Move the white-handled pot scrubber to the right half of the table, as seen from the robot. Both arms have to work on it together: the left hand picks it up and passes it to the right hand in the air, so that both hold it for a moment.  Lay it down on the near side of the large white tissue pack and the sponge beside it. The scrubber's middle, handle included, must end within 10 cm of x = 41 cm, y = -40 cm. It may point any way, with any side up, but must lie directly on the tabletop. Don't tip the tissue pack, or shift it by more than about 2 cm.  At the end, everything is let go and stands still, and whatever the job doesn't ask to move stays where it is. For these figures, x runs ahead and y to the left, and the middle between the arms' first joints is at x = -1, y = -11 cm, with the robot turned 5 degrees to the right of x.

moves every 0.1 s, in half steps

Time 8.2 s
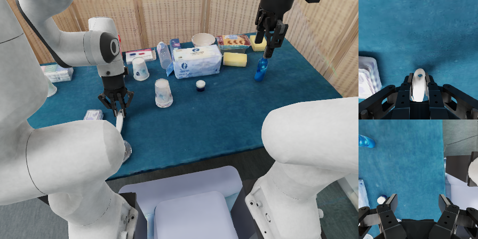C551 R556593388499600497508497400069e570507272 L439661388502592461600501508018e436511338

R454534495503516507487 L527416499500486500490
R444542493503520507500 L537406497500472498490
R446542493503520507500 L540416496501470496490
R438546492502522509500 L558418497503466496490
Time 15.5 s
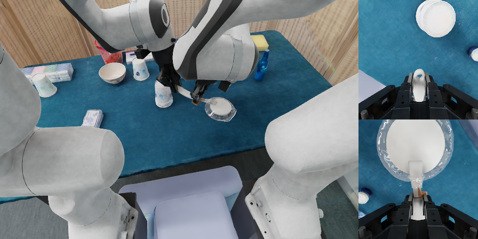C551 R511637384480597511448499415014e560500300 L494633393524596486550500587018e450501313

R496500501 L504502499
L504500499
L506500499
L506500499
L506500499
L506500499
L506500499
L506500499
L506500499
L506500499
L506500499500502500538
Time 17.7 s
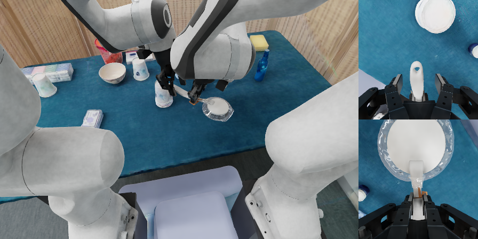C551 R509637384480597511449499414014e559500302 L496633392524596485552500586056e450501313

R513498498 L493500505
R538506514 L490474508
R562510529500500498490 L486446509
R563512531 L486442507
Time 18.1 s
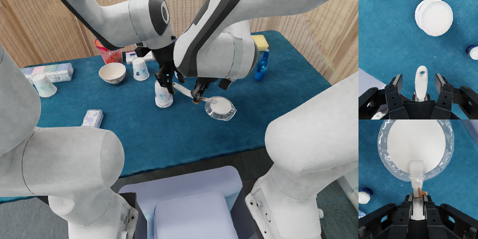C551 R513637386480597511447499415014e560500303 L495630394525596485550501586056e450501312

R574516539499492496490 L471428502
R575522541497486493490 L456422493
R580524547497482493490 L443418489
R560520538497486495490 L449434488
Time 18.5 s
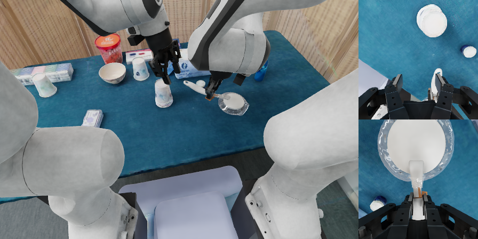C551 R525639392483598510451501413014e560499307 L491620395526595485548501587056e449500305

R559520542495484495490 L439444480503504505500
R559518544495482495490 L428452471503506505500
R568520550495480495490 L415456465503506505500
R555516541495484497490 L421468466503506505500
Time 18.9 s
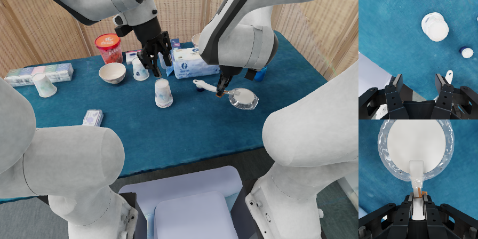C551 R535642398486599509457502410014e561500313 L483612394527595485548500588056e448499298

R559522542493484496490 L416470461503506507500
R560524545493484496490 L413468456505506507500
R568528548493482495490 L405464453505508507500
R555524540493484496490 L421470458505506507500
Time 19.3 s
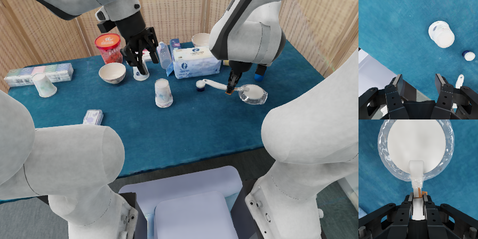C551 R543644403488599507462502407014e562500320 L475608392528595485548500588056e448499292

R548540536492486498490 L442482464504506509500
R537550530494488499490 L465494471502506509500
R531554527494488499490 L478504475502508509500
R527552528496490499490 L482506478500508508500
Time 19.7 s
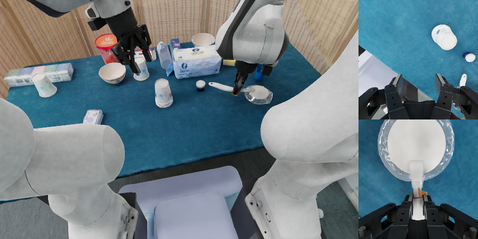C551 R551651407490599504467500406014e563502330 L470605390527595486548499588056e448500287

R520538524498492500490 L482508480500506508500
R512534521500494500490 L482506480500506508500
R505528515 L481506482502506509500
R502526511 L481506482502506509500
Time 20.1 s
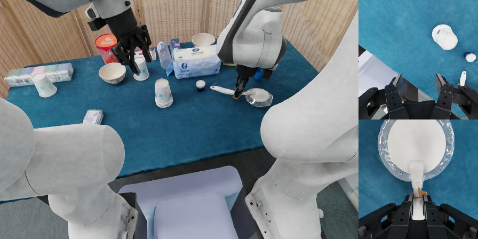C551 R553656409490600502468499405014e563505337 L470605389527595486548499588056e448500287

R502524511 L481506482502506509500
R502522511 L481506482502506509500
R500520510 L481506482503506507500
R500520512 L485504483503506507500
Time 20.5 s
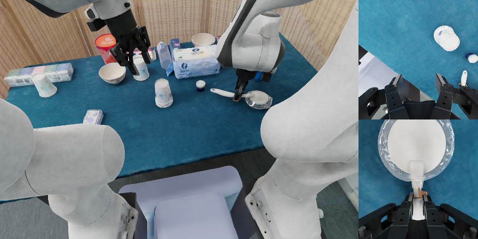C551 R553660409491600502468499405014e563506341 L469606388525596485549500587056e448500287

R500518512 L490502488
R498512512502496502540 L491500492
R498506510502496502540 L495500495
R498502510502498502540 L495500495
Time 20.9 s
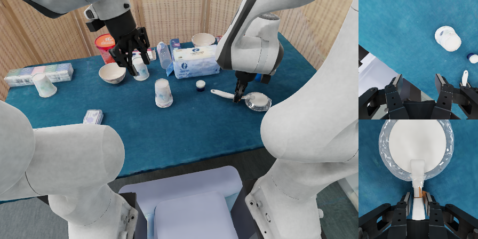C551 R553662409491600502469499405025e563507343 L468606388525596485550500587056e448500286

R498500510502498502531 L495500495
R498500510502498502517 L495502495
R498500510 L495502495
R498500508 L495502495
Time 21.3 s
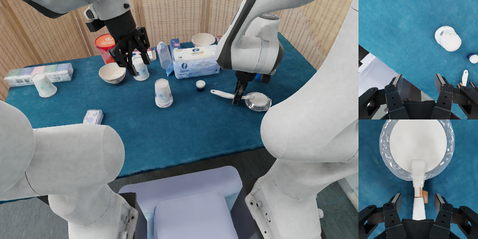C551 R553662409491600502469499405055e564507343 L468606388525596485550500587056e448500286

R498500508 L495500497
R497500505 L495500497
R497500505 L496500497
R495500505 L496500497
R495500505 L496500497
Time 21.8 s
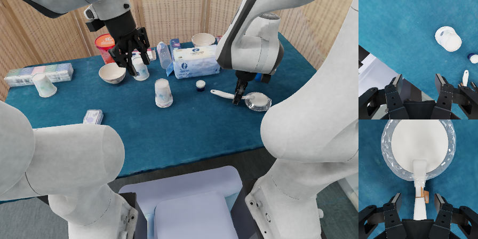C551 R554662409491600502469500405055e564507343 L468606387524596485550500586056e448500285

R495502505
R495502503
R495502503
R495500503
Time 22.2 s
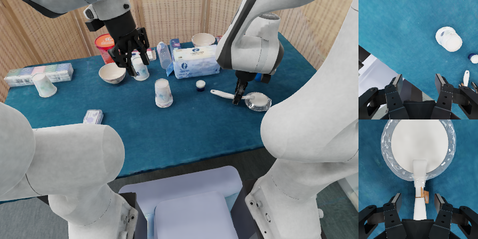C551 R554662409491600502469499405055e564507343 L468606387523596486551500586056e448500284

R495500505
R497500505
R497500505
R495500505
R495500503
R495500503
R495500503
R495500503
R495500503
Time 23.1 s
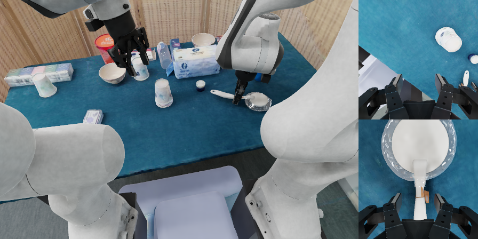C551 R554662409491600502469500405055e564507343 L467606387523596486551500586056e449500284

R495500503
R497500504
R502452500
R506404499
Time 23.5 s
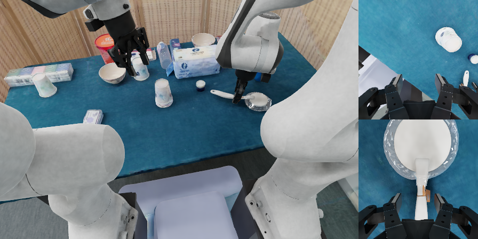C551 R553661410490599503470500405055e564507341 L467606387523596486551500586056e449500284

R505358495
R508322491
R509352484
R513400478
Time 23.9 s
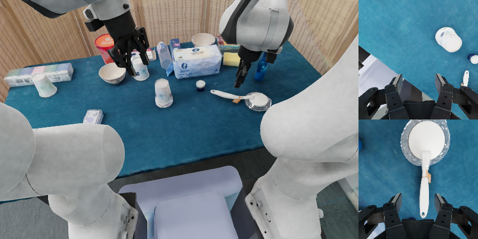C551 R552641413488599504471500404055e564501326 L467606387523596486551500586056e449500284

R514454472
R514490468497502495500
R514504470495502495500
R513502474495502495500
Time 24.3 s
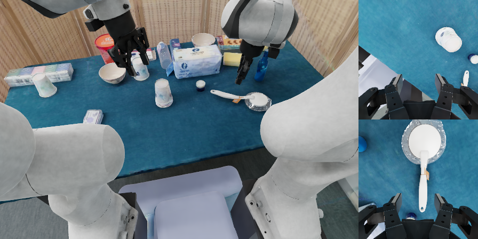C551 R552638412488599504471501404055e564500321 L467606387523596486551500586056e449500284

R513498478497502495500
R512498480497502495500
R512498480497502495500
R512498480497502495500
R512496482497502495500
R514496482497502495500
R509496484
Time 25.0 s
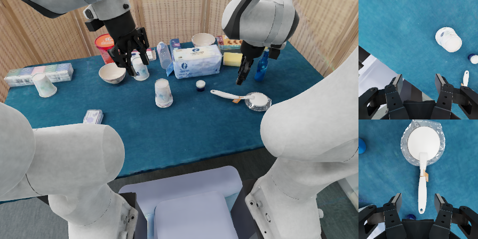C551 R553638412488599504471500404055e564500321 L467606387523596486551500586056e449500284

R507494483
R505494485
R505494485
R505494485
R505494485
R505494485
R505494487
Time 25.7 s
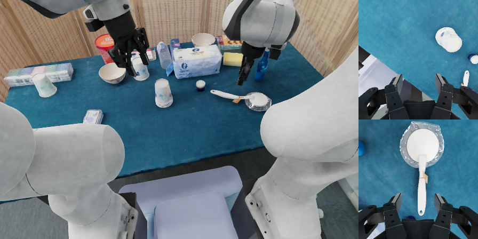C551 R554638411489599503470500405055e564500321 L467606387523596486551500586056e449500285

R502492488
R500490492
R497492493
R497492495
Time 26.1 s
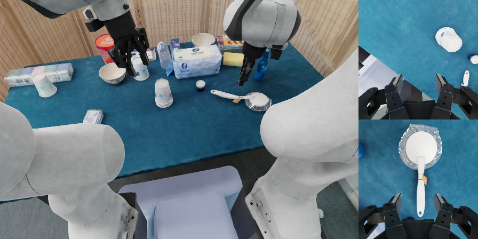C551 R555638410490599503470500405055e564500320 L467606387523596486551500586056e449500285

R497494495
R496494497
R496494497
R496494497
R496494497
R496494497
R495494497
R496496497
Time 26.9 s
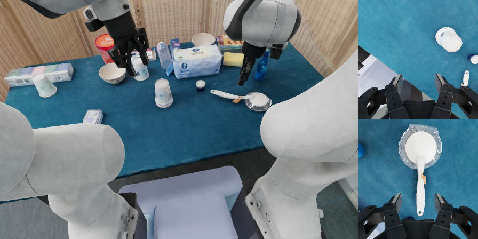C551 R554638410490599503470500405055e564500319 L467606387523596486551500586056e449500285

R496498497
hold
hold
hold
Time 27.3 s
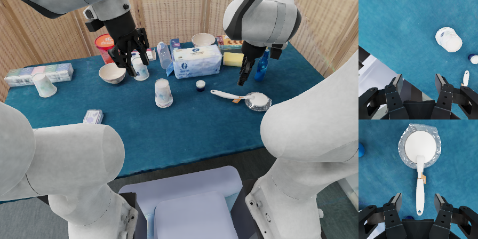C551 R554637410490599503470500405055e564500319 L467606387523596486551500586056e449500285

hold
hold
hold
hold
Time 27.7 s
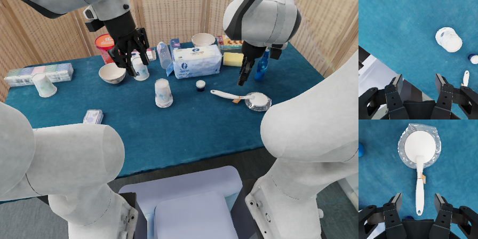C551 R554637410490599503470500405055e564500319 L467606387523596486551500586056e449500285

hold
hold
hold
hold
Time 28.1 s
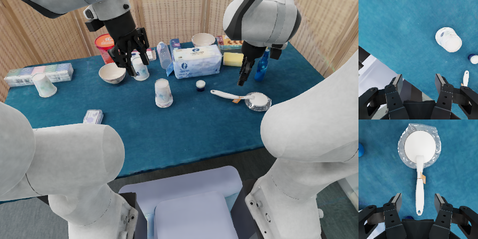C551 R554637410490599503470500405055e564500319 L467606387523596486551500586056e449500285

done
